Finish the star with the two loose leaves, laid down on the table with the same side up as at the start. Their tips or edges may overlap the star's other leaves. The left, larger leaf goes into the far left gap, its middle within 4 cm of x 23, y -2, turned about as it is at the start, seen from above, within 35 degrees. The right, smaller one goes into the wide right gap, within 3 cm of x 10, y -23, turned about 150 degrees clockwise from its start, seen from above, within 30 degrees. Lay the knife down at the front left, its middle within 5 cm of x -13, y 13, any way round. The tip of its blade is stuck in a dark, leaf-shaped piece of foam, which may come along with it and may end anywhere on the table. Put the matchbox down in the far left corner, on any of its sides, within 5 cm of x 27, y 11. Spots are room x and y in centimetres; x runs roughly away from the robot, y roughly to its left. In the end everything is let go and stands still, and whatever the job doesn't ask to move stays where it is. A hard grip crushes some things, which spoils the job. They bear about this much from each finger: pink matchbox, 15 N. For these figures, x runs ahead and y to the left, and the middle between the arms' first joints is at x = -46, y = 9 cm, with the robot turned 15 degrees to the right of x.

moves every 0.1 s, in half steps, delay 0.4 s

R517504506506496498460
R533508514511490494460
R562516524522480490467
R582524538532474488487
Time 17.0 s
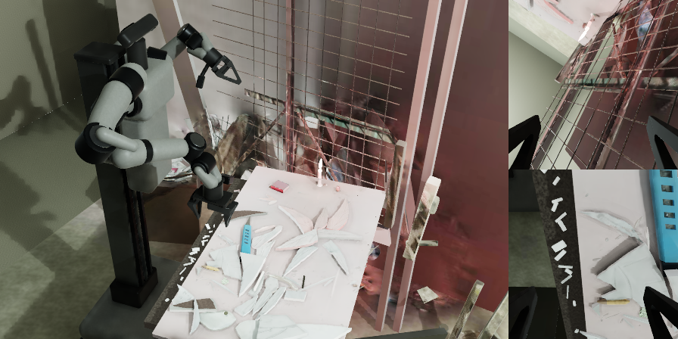C535 R467787596496600501593504463089e401699564 L486729709574562474496542591089e387745747

R593536538534472489500e547548500
R584548544536472493500e555562503
R550554533524480495500
R520554520512490498500
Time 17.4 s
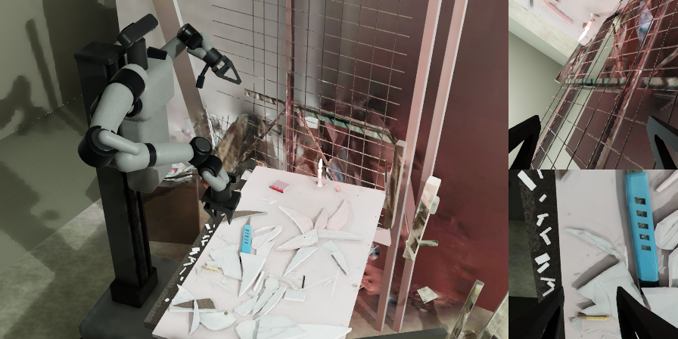C535 R480789598503599513597500475043e405703563 L486729709574562474496542591089e387745747

R499538513504496500500
R500518504
R500502504
hold
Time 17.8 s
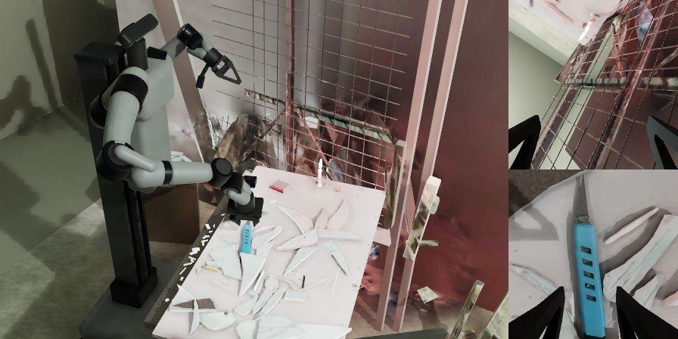C535 R492798604504595531599500488043e411712564 L486729709574562474496542591089e387745747

hold
R503514514498490501500
R506526528500482500500
R502538529503486501500
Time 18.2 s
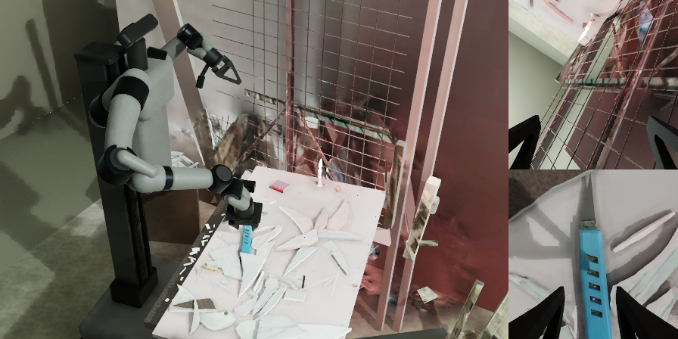C535 R492801604504595531599501487043e413715564 L486729709574562474496542591089e387745747

R499542513
R492538503
R495526504
R498512505500498500495
R497506503500500500495
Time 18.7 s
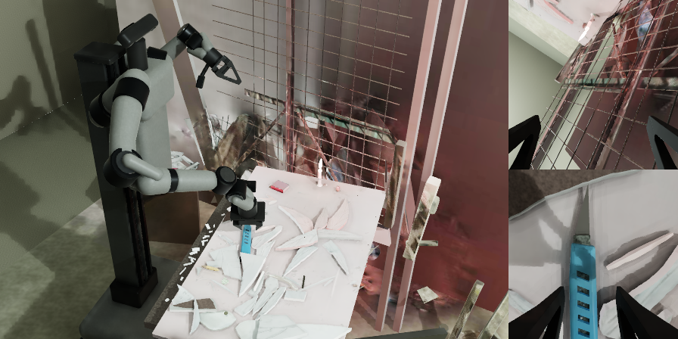C535 R494806607502595531600499495043e415718565 L486729709574562474496542591089e387745747

R496504501500500500490
R496504501501500502490
R496504501501500502490
R494504502501500502490
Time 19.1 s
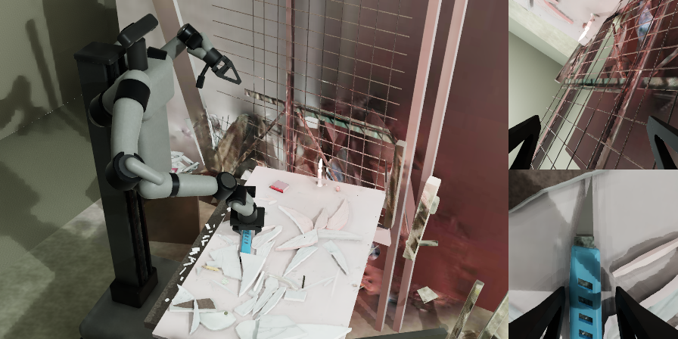C535 R493808607502595531600500495038e416720566 L486729709574562474496542591089e387745747

R496504501501500502490
R496502501501500502490
R498502501500500500495
R498502501500500500495
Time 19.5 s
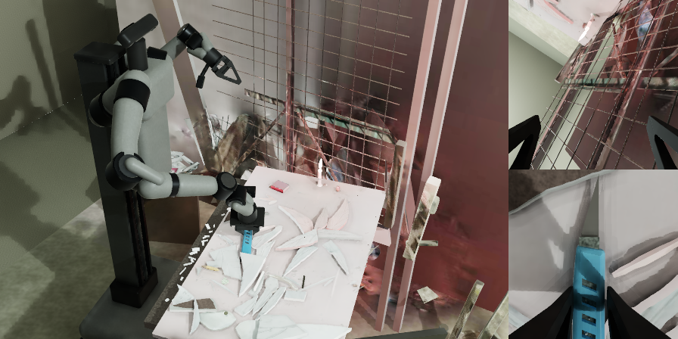C535 R493809607502595531600500495025e416720566 L486729709574562474496542591089e387745747

R499500513500500500495
R498500524501500502505
R498498535
R498496541
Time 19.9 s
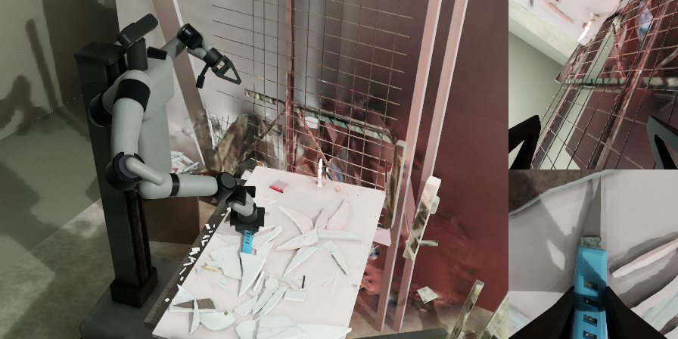C535 R493809607502595531600500495024e416720566 L486729709574562474496542591089e387745747

R499476539
R502456533
R507444536
R510442539
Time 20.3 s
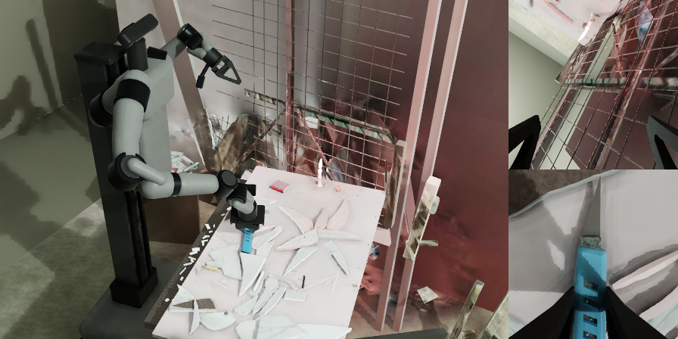C535 R493809612501595531600501495025e417721566 L486729709574562474496542591089e387745747

R509462524
R505482513
R502494499
R501496497
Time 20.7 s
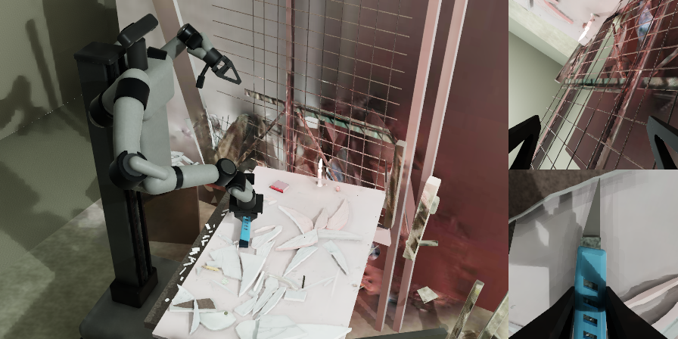C535 R493801619501595531600501495025e418720566 L486729709574562474496542591089e387745747

R501496497
R502496499
R502496499
R502496499
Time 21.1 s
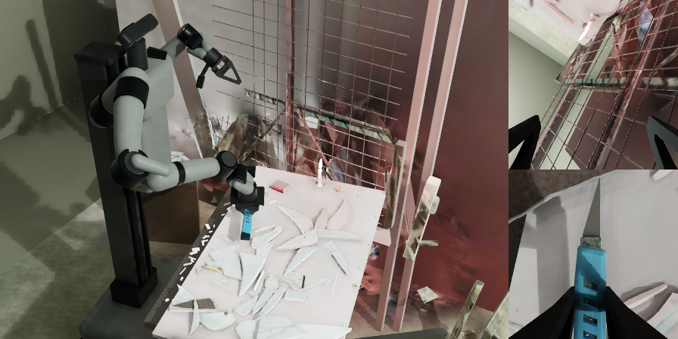C535 R493799621501595532600500496025e419719567 L486729709574562474496542591089e387745747

hold
hold
hold
R504500518499506498500
R506500534500510500500
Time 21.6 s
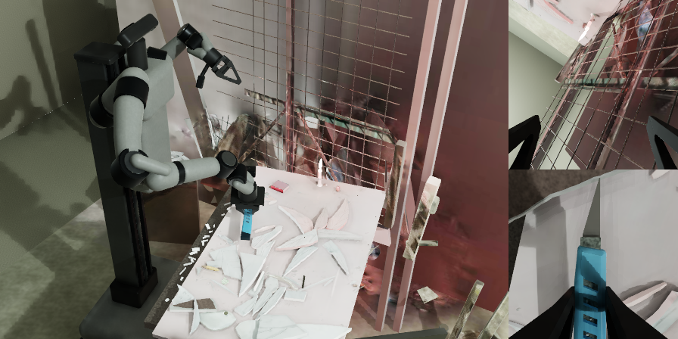C535 R493799621501595531600500495024e420719567 L486729709574562474496542591089e387745747

R515502582502522499500
R523504613501532497500
R524504647506536498500
R523506656506540498500
R524506653504540499500
R527504650504538499500
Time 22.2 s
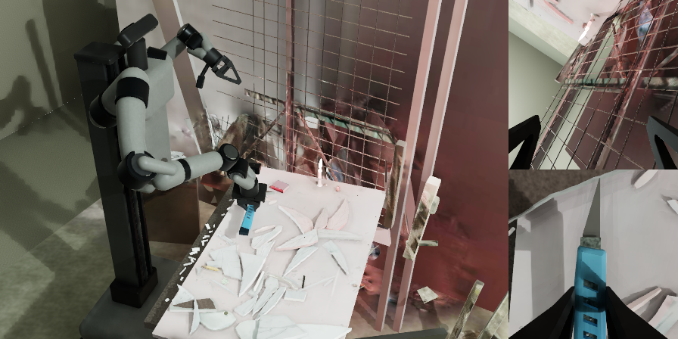C535 R497799631507596528598500478025e426726573 L486729709574562474496542591089e387745747

R523520615504530499500
R518532589506524498500
R510540539502514499500
R503540514
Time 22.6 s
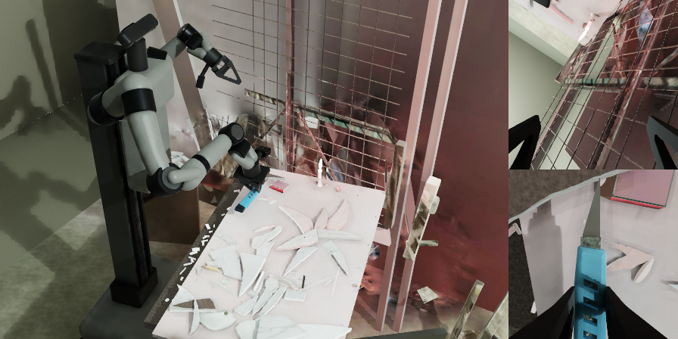C535 R501801660514596526587500451025e438745590 L486729709574562474496542591089e387745747

R506522500
R508508497
R504502499499502498514
R504500499499502498514
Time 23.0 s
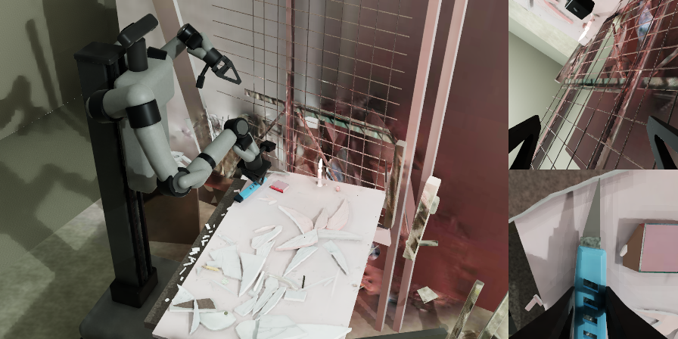C535 R502808671516595527582502443024e440757605 L486729709574562474496542591089e387745747

R506500498499502498511
R506502498
R506502498
R506502498e503494497
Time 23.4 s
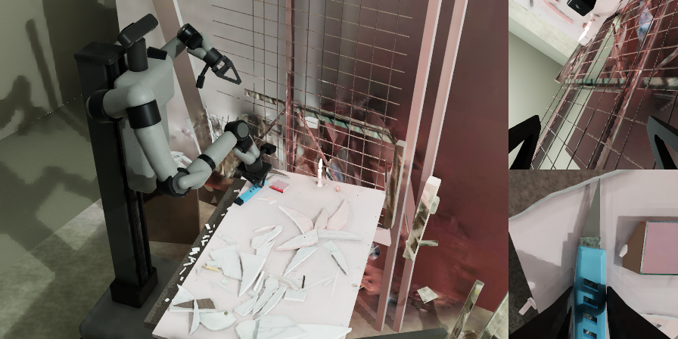C535 R502808671516595526582502443035e440757605 L486729709574562474496542591089e387745747

R504500499e505494496
hold
hold
hold
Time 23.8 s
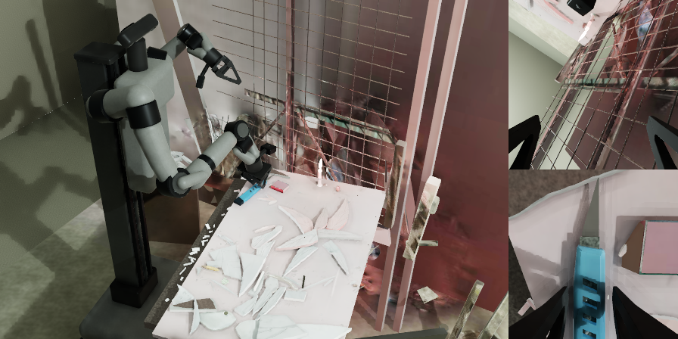C535 R502809671517595525581501442037e440757605 L486729709574562474496542591089e387745747

hold
hold
hold
hold
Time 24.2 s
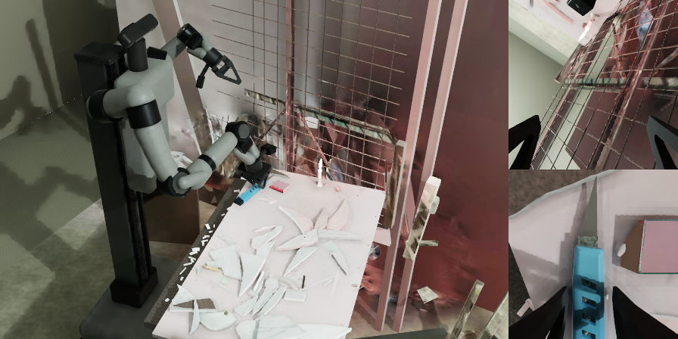C535 R502809671517595526581501442037e440757605 L486729709574562474496542591089e387745747

R500478500
R501454497
R502438470503502497500
R503436444504504494500
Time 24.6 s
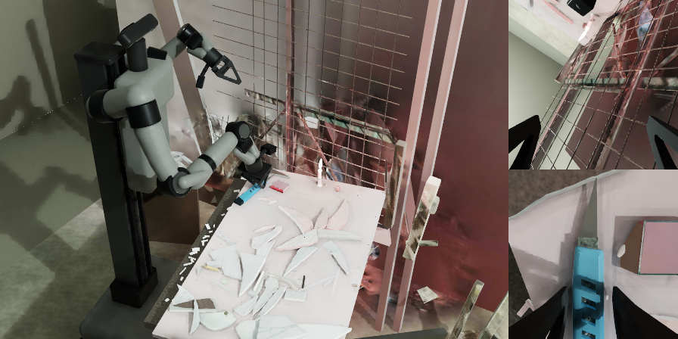C535 R502809671517595526581501442037e440756605 L486729709574562474496542591089e387745747

R496468397506506493512
R492492373511508494512
R490502357512510493507
R487502362512508493500
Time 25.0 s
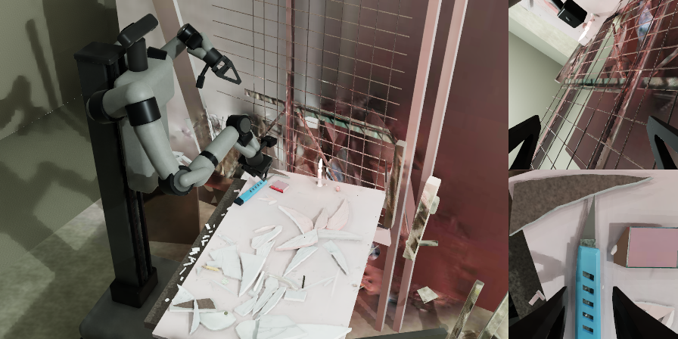C535 R504797668520593530581501442037e439752598 L486729709574562474496542591089e387745747

R483504368513508495500
R483506368511508496500
R482504370513508495500e411438439
R479504373513508495500e417434448
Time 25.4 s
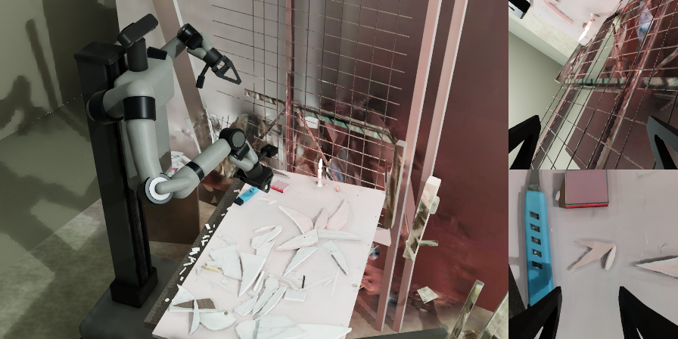C535 R504794641529589536578500437047e426745579 L486729709574562474496542591089e387745747

R482510370511508494500
R483520374511508496500
R479548420509506501500
R484562463
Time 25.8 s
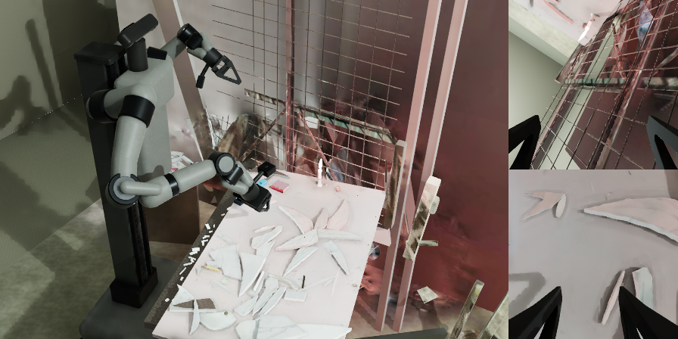C535 R504792616537582543574501433047e409736567 L486729709574562474496542591089e387745747

R488544502
R493516511
R498502505
R498500505
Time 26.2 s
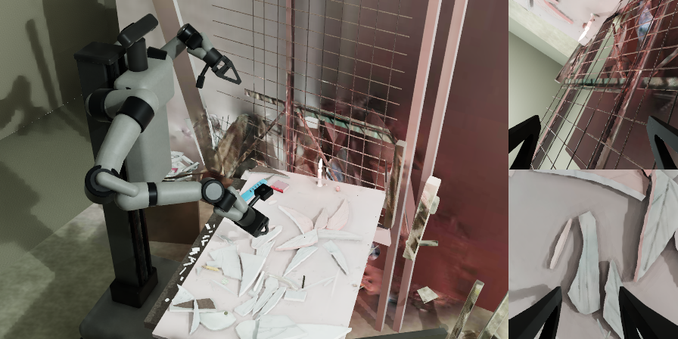C535 R502798596542580544570502429047e400730563 L486729709574562474496542591089e387745747

R498500505
R498500505
hold
hold
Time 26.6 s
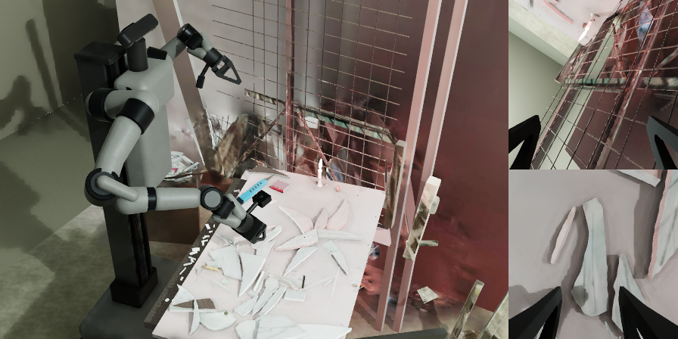C535 R501801597541579545571504430047e401732564 L486729709574562474496542591089e387745747

R504504505492500507495
R510506509482498515495
R520500520474498522493
R529496521467500525500
R534498522466498523500
R534500524470498522500
R523512511483500513500
R515520507494500502500
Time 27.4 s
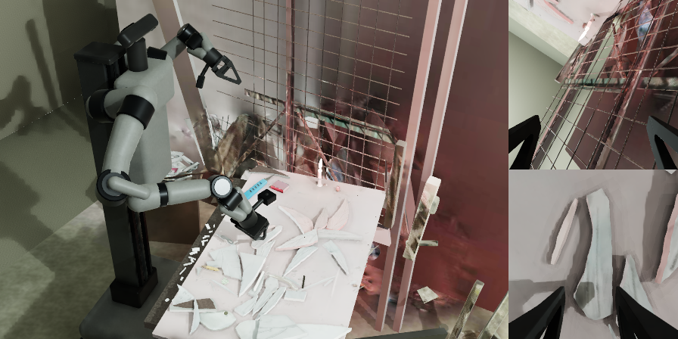C535 R502803600527591530571503430040e410733566 L486729709574562474496542591089e387745747

R501526497
R497524497
R494510507500504500500
R493504511499508498500
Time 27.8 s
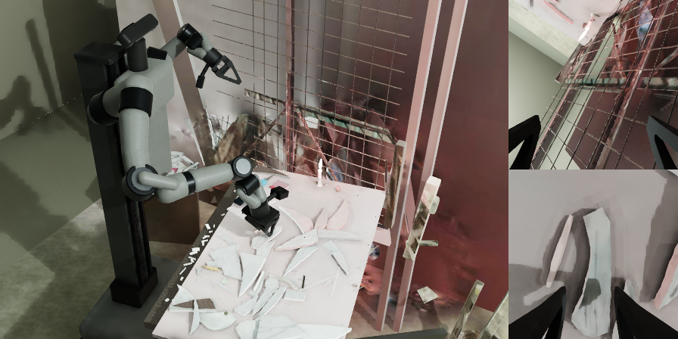C535 R507805604517597518572500430040e423733571 L486729709574562474496542591089e387745747

R488504515500510500500
R491500516503510501500
R496500506505506496500
R500500494507502491500
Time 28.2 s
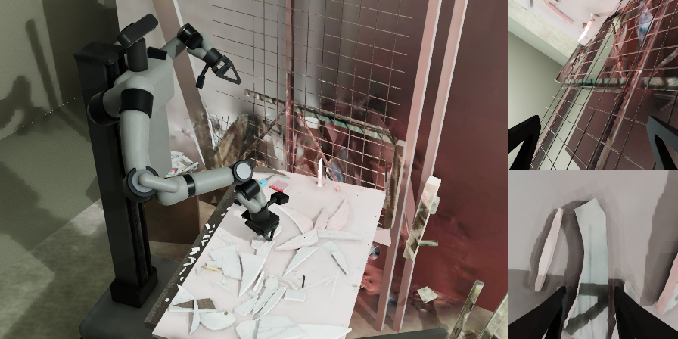C535 R506809603517597516570500428040e423736572 L486729709574562474496542591089e387745747

R495504493507500495500
R493506494
hold
hold
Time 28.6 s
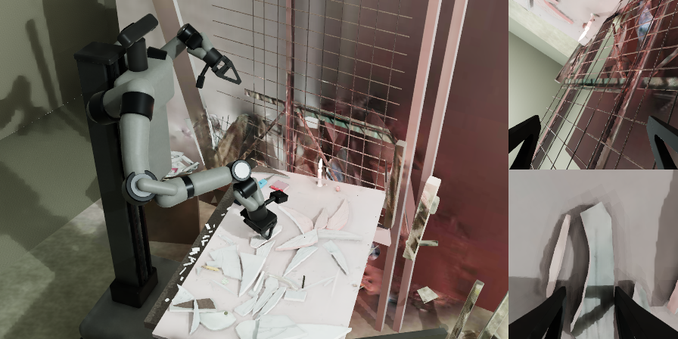C535 R506808605521596519567500426040e421738572 L486729709574562474496542591089e387745747

hold
hold
hold
hold
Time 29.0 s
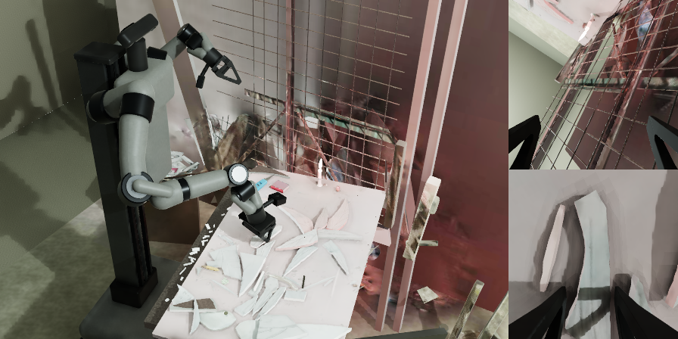C535 R505809603521596519566500425040e419739571 L486729709574562474496542591089e387745747

hold
R496498500504496494509
R491496499507494491509
R481502488517496483506
R478504480528500477500
R469512475528502479500
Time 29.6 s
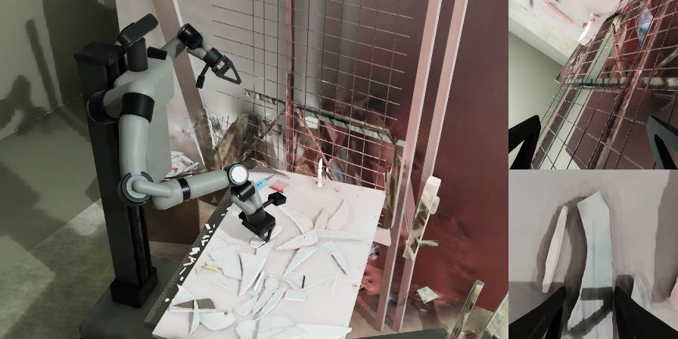C535 R506808604523595522568501426042e417739571 L486729709574562474496542591089e387745747

R467518480525502482500
R478514491517502487500
R485512493509502495500
R493504498504500499495
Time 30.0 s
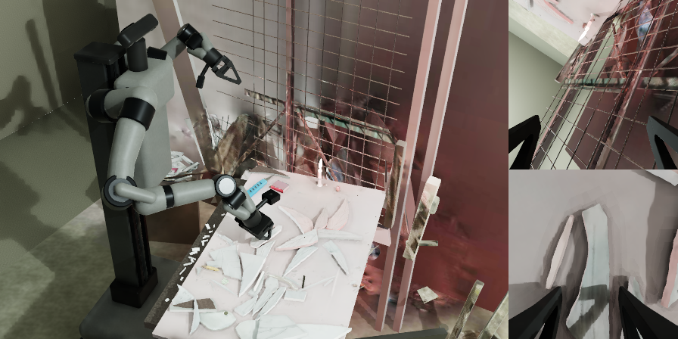C535 R504807602537585537569502428047e407739568 L486729709574562474496542591089e387745747

R499500498502500499495
R497500499500500500492
R499500498500500500492
R497502499500500500492
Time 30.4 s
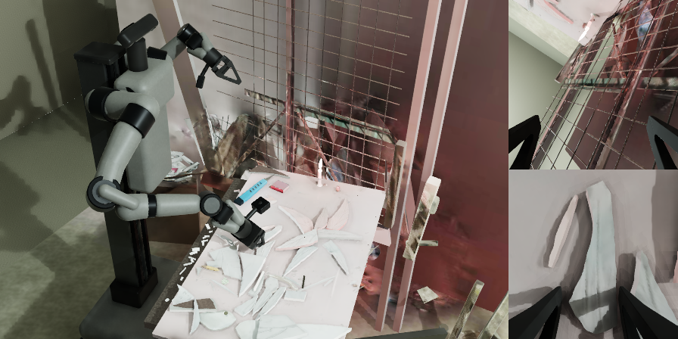C535 R501809600543579544569504427046e399739566 L486729709574562474496542591089e387745747

R500500500500500500492
R499500498500500500492
R499500498500500500495
R500500500500500500495
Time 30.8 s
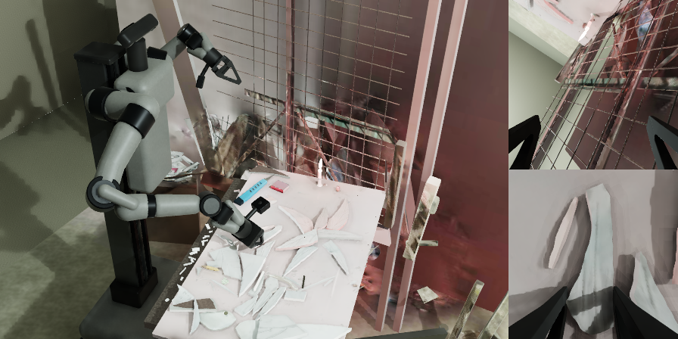C535 R501809600543579545569504427036e399739566 L486729709574562474496542591089e387745747

R500492500500500500506
R500484500
R507462502
R511446502
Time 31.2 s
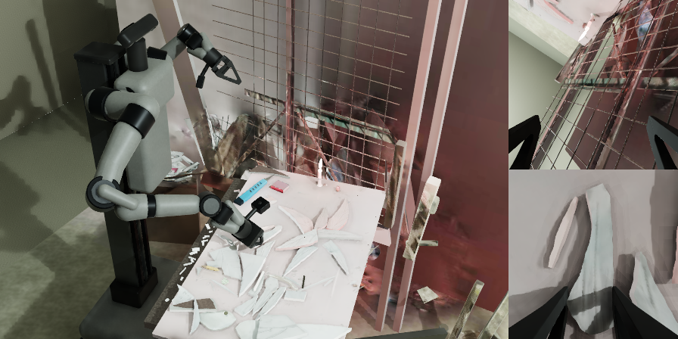C535 R501809600543579545569504427036e399739566 L486729709574562474496542591089e387745747

R520444501
R522456501
R511478502
R506490504
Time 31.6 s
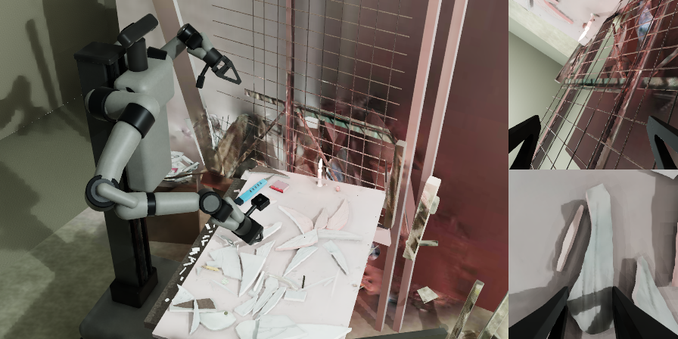C535 R501803602543578546569505428036e399737566 L486729709574562474496542591089e387745747

R501496502
hold
hold
hold
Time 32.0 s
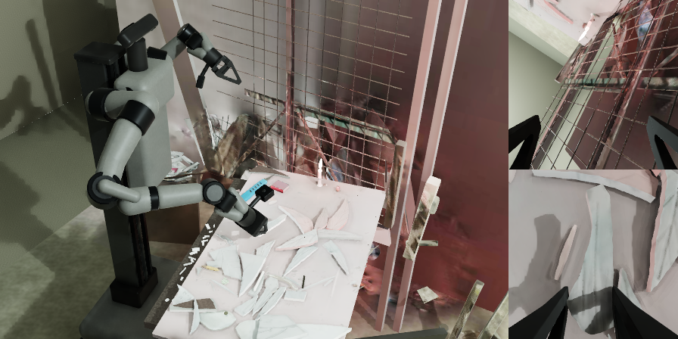C535 R504798601543578544569503427036e400735565 L486729709574562474496542591089e387745747

R522496507499502498500
R545494511499504496500
R585490518497510492500
R608494520497514492500
R628488530500514487500
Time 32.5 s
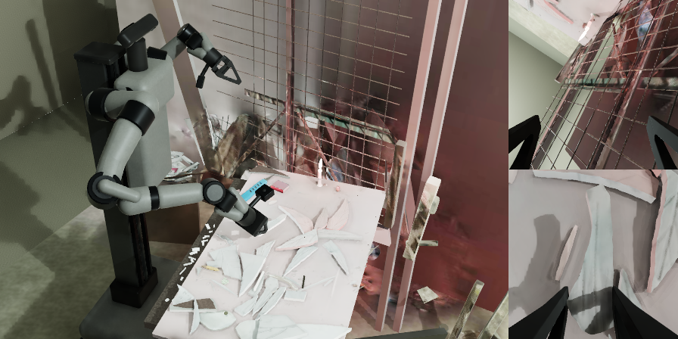C535 R505797602543578545568504427036e403737566 L486729709574562474496542591089e387745747

R633486532499514485500
R631492533498516488500
R630496535497516491500
R631500537496514489500
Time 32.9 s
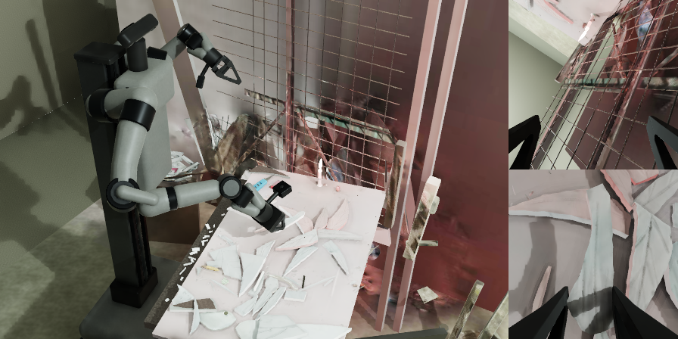C535 R524796605551576540562500422036e416744573 L486729709574562474496542591089e387745747

R631502537495514487500
R622504536498512488500
R615502534498512488500
R587514528497508491500
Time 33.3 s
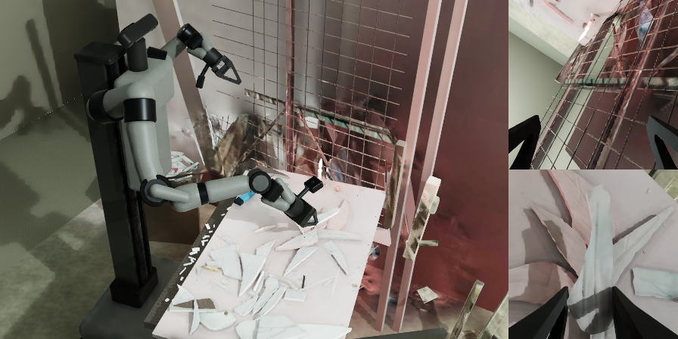C535 R549797609559574532552495415036e436747586 L486729709574562474496542591089e387745747

R560530529498504494500
R528534517
R506532517
R505512509
